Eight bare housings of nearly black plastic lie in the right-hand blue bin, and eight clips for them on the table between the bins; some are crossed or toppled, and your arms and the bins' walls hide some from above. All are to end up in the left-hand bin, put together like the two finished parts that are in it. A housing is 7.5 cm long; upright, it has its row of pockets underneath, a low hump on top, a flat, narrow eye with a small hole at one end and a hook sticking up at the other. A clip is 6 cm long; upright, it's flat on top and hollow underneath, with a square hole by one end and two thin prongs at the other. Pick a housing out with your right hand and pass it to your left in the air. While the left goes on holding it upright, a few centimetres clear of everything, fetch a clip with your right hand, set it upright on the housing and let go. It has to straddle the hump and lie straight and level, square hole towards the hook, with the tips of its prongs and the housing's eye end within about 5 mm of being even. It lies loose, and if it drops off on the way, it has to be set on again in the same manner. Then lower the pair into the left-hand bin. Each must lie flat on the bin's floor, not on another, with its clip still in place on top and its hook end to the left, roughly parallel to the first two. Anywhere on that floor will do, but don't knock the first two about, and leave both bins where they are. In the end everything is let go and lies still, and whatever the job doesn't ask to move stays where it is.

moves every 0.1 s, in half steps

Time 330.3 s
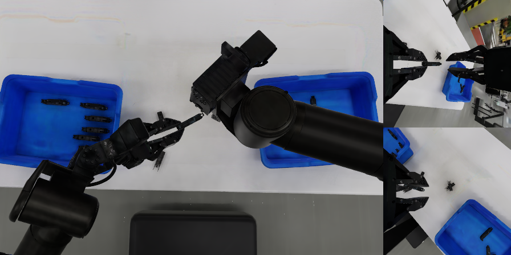C581 R512675287500600501572501430029e584602242 L492682276570562535545500411013e411651182

R474522499509472491500 L427494506502536502490
R462528495511464489500 L427494504500538500490
R464528497511464489500 L427494504500538500490
R464528497513464492500 L427494506502536502490
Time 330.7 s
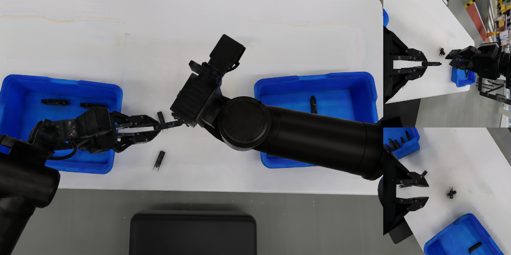C581 R505680286505599511586501450029e578602243 L478680276577562514517500401013e399642188

R464526497513466494500 L429494507500536500490
R466526498513466494500e472482512 L431494505500536500490
R466528498513464494500e470478512 L429496505500536500490
R470526500515464492500 L431494505500538500490
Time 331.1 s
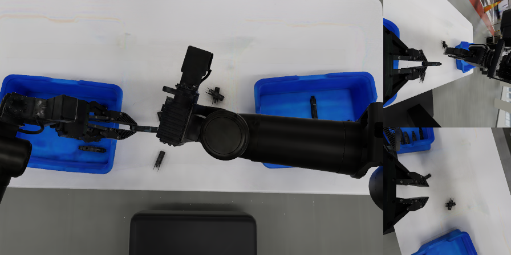C581 R497685286505597522596501473029e573600245 L464679275578562491488500401013e395637198

R468528500515466494500 L430494507500538500490
R466528498515466496500 L432492507500536498490
R466528498514466498500 L435492505500536498490e511464572
R466528496514464498500 L435492505500536500490e505444581
